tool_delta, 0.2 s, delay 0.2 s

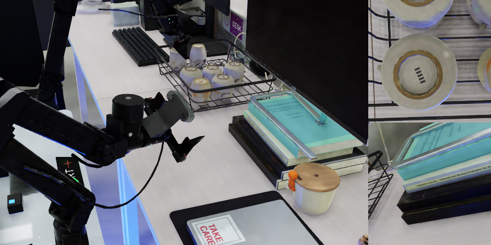R 14 519 904, 78 13 61, 49 48 -73, 87. L -11 516 1362, 33 94 11, 32 0 -95, 86. Camera 674, 0 50 87, 100 0 0

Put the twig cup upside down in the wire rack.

R500500500500500500501 L495501464499499500502
